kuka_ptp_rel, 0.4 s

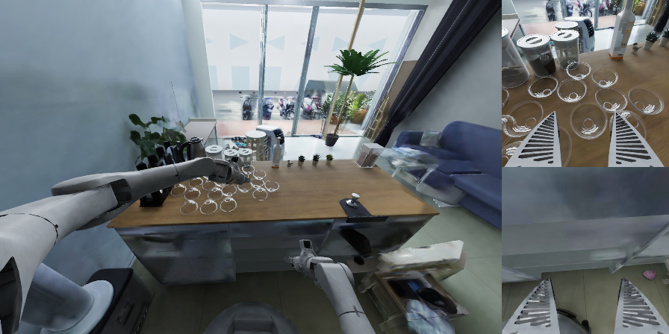R joints -68 1 0 -102 0 -54 -1, 436 -232 -193, 50 -1 -87, -2 -100 0, 119. L joints -11 42 76 -93 -94 30 40, 731 84 117, 71 -18 -68, -26 -97 -1, 96. Base. Camera 50 23 657, 84 1 -55, 2 -100 1

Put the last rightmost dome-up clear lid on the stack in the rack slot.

L: PTP_REL {A1 -1.63, A2 -8.25, A3 10.69, A4 -3.83, A5 -5.18, A6 -9.29, A7 10.83}
L: GRIP(97.4)
